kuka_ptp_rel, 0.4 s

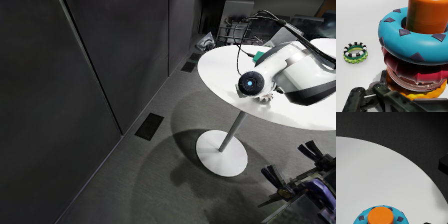R joints -12 39 20 -122 -95 105 -25, 558 -133 87, 25 -88 -41, -96 -28 4, 86. Camera 282 521 452, 62 -29 -73, -42 -91 0

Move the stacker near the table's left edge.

PTP_REL {A1 0.65, A2 2.88, A3 -0.84, A4 1.68, A5 -0.79, A6 0.03, A7 1.38}
GRIP(45.9)
